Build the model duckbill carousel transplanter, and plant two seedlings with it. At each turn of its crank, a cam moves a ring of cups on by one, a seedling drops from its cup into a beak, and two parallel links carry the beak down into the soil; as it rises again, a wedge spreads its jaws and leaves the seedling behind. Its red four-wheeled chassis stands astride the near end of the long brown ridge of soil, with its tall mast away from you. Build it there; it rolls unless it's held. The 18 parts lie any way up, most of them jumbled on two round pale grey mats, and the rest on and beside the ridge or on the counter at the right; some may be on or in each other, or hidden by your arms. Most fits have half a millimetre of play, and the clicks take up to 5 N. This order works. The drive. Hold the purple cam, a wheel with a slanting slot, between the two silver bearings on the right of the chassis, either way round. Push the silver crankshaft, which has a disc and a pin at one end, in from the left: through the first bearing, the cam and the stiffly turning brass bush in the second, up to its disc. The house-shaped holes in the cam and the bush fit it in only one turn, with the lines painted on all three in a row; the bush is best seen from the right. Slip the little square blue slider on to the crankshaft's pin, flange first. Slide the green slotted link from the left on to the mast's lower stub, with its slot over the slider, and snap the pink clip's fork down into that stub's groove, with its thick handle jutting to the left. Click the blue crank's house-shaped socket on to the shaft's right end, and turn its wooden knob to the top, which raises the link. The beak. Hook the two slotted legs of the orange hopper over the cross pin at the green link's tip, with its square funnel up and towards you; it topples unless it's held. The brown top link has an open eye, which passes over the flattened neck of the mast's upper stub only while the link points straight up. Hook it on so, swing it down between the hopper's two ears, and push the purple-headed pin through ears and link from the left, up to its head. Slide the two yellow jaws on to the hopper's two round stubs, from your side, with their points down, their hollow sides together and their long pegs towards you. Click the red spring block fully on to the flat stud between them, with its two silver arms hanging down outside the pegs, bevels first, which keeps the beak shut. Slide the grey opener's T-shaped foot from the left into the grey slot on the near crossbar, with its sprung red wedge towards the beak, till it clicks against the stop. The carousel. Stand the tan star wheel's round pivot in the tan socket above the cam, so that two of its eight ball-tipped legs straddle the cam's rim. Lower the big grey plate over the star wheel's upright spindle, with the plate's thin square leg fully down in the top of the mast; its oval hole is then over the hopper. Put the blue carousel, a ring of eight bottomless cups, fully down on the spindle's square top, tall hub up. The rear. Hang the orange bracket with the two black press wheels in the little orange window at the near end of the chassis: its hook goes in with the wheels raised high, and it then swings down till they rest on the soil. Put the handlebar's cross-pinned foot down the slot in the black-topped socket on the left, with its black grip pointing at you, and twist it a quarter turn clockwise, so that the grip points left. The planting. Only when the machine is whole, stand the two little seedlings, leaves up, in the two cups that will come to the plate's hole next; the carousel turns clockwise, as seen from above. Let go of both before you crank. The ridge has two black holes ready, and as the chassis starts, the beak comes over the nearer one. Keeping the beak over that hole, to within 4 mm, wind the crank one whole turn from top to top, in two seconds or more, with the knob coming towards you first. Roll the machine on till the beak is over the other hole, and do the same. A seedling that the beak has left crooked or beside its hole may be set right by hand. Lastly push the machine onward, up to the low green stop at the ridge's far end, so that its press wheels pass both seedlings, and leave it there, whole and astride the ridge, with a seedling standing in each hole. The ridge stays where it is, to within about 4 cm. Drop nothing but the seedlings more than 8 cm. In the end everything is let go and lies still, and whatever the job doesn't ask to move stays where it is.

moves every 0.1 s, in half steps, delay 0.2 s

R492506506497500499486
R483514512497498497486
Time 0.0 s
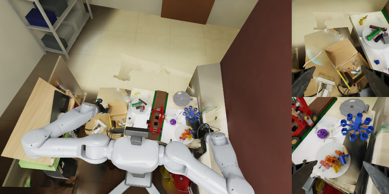C561 R597793346482583553596502529082e598698247 L427794389520583552594500465083e373705299

R477516517497496499492
R477518517496496500500
R476518515496498500500
R477518517496496500500
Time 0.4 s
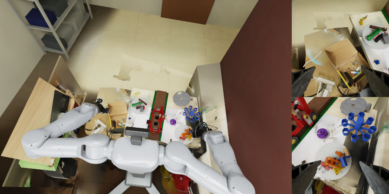C561 R595796348483585551596501530069e600699250 L427794389520583552594500465083e373705299

R476518515496496500500
R477518517495498498500
R477516517495498498500
R475516518496496500500
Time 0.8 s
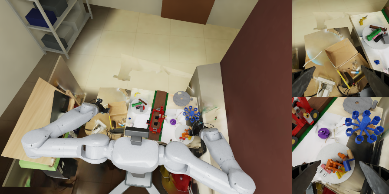C561 R591800351484587547595501531069e604702254 L427794389520583552594500465083e373705299

R478516519496496500500
R478516519495496498500
R481512517
R480512518497498499500
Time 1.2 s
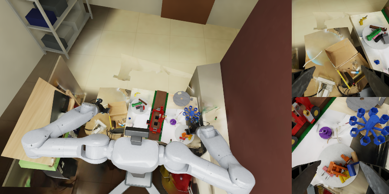C561 R587803354484589543595501532069e607705260 L427794389520583552594500465083e373705299

R481516515497498499500
R477516517497496499500
R479518516495498498500
R477518517495498498500
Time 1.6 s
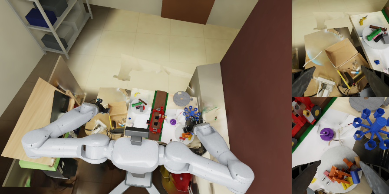C561 R584806357485590542594501534069e609708265 L427794389520583552594500465083e373705299

R478516519496496500500
R479518516496496500500
R482514514
R481514515495498498500
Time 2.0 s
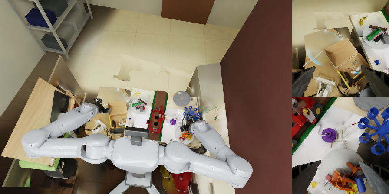C561 R580810360485591538594501535069e611711271 L427794389520583552594500465083e373705299

R481518515495498498500
R476516520497496499500
R477516517495496498500
R479518516495496498500
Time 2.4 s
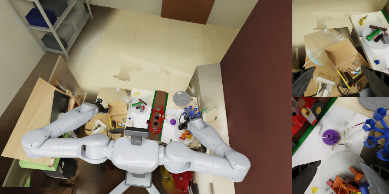C561 R577813363486593535593500536069e612715277 L427794389520583552594500465083e373705299

R478516519497496499500
R479516516496498500500
R480516513495498498500
R482514514
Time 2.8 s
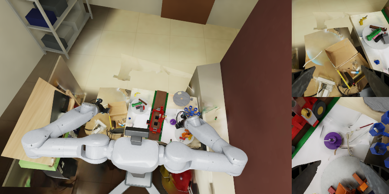C561 R573816366487594532593500538069e613718284 L427794389520583552594500465083e373705299

R484512514497498499500
R487512510
R487512510497498499500
R486510508
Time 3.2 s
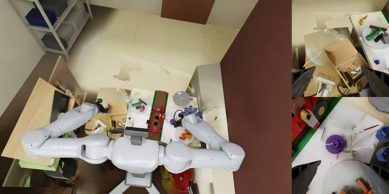C561 R570819368488595530592500538069e613721289 L427794389520583552594500465083e373705299

R488510508496498500500
R489510505
R490508507
R492506506497498499500
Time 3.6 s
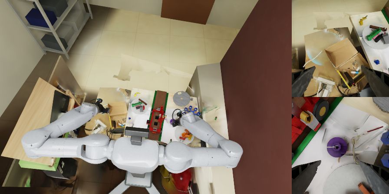C561 R568821370488595528592500539069e612723293 L427794389520583552594500465083e373705299

R494506505
R494506505
R494504505
R495504504
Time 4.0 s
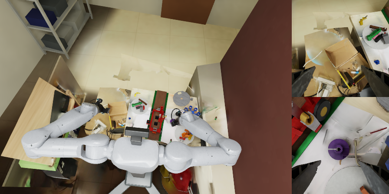C561 R566822371488596526592501540069e612724295 L427794389520583552594500465083e373705299

R495504504499500498500
R495504504
R493504503
R496506502497498499500
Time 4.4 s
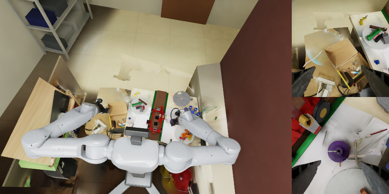C561 R566822372489596526592500540069e612725297 L427794389520583552594500465083e373705299

R496506502
R495504502
R495504502
R495504502
